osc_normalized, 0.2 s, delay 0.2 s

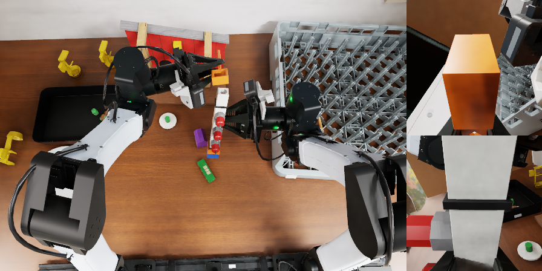R 342 -25 200, 6 100 -3, 95 -6 -31, 24. L 424 -20 292, 17 -98 7, -46 -14 -88, 20. Camera 70 27 792, 36 -1 -93, -4 -100 0

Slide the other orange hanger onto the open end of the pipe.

[0.000, 0.000, 0.000, 0.000, 0.000, 0.000, 0.75, 0.003, 0.004, 0.005, 0.000, -0.004, 0.002, 0.83]
